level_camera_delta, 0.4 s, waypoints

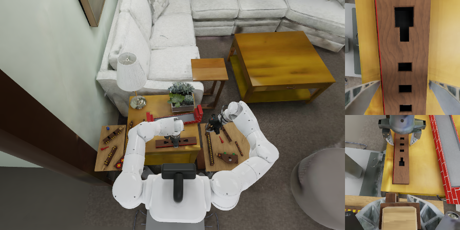R 242 1181 554, -49 87 -4, -9 0 100, 24. L 11 1364 533, 1 100 1, -9 0 100, 70. Camera 1389, -1 87 50, 100 1 0

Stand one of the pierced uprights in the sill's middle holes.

R387465478505521543476 L510344498501520466467
